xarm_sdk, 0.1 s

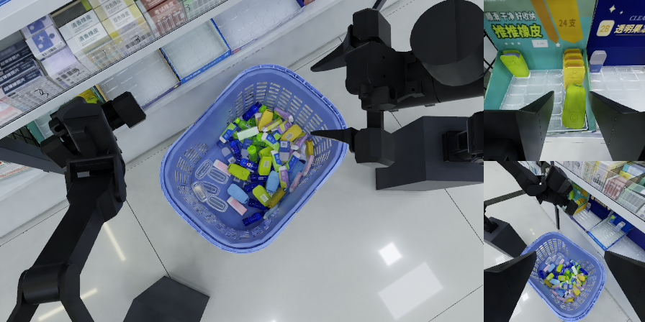R 197 -86 581, 43 63 -65, 83 -55 1, 86. L 455 235 357, 82 1 -58, 1 -100 -1, 44. Camera 121 85 1058, 13 -8 -99, -53 -85 0
right.set_servo_cartesian([197.0, -85.5, 581.2, 178.9, -49.6, 57.3])
right.set_gripper_position(850)
left.set_servo_cartesian([455.0, 234.7, 357.0, -179.4, -54.8, 0.1])
left.set_gripper_position(431)

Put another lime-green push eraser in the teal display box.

right.set_servo_cartesian([197.0, -85.6, 581.5, 178.9, -49.7, 57.2])
left.set_gripper_position(442)
